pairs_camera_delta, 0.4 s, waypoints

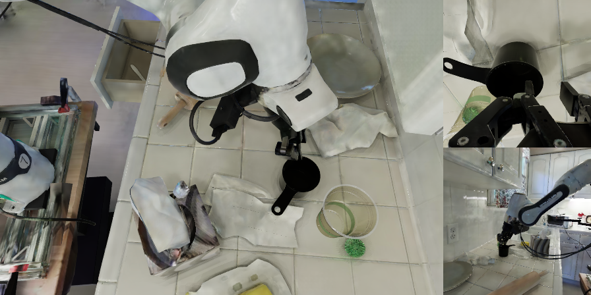R 150 -1 554, 34 53 78, 33 -84 43, 36. Camera 595, 0 -45 -89

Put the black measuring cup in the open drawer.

position x=+11 y=+5 z=+4 rotation rx=+0.7 ry=-1.1 rz=-0.5 grip=+1
